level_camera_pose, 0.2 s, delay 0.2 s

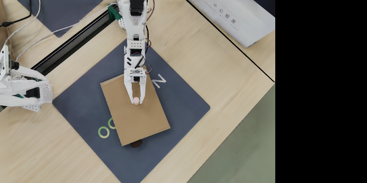R 29 513 73, 1 8 -100, -100 1 -1, 16. Camera 616, 5 98 19, 100 -5 0
R507628268501508400400501499016

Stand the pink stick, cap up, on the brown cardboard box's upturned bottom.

R506629267501506400400498499000
